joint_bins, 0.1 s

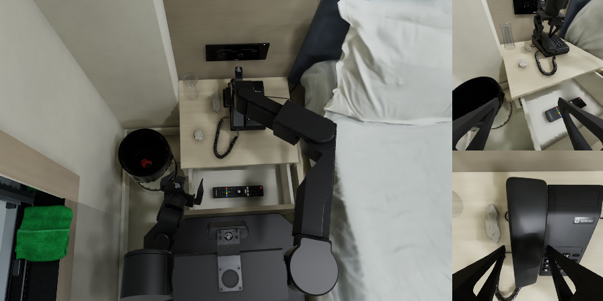R joints -87 14 101 -66 -108 -50 58, 599 -85 443, 21 1 -98, 0 -100 -1, 70. L joints -14 -8 -14 139 6 -2 -58, 307 112 458, 85 -31 -42, -34 -94 1, 99. Camera 50 38 1548, 31 -6 -95, -6 -100 4

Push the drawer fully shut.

125 129 127 124 128 126 130 178 118 128 126 130 122 127 137 255
